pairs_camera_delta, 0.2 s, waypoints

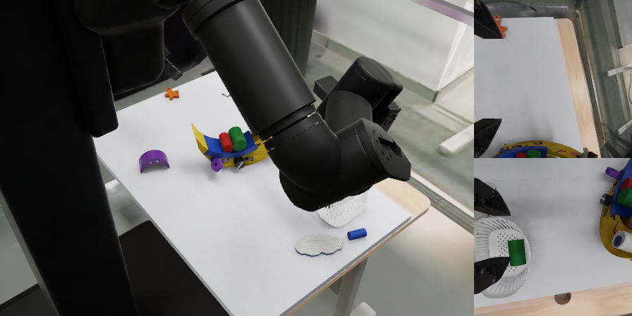R 216 35 1103, -16 57 80, 84 -35 42, 63. L -160 -235 1315, 52 46 72, 39 63 -68, 108. Camera 898, 0 -73 -68

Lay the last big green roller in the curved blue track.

R: position x=+9 y=-1 z=+3 rotation rx=-1.5 ry=-0.1 rz=-2.0 grip=-1 | L: position x=+0 y=-1 z=+0 rotation rx=+0.2 ry=+0.0 rz=+0.0 grip=+1
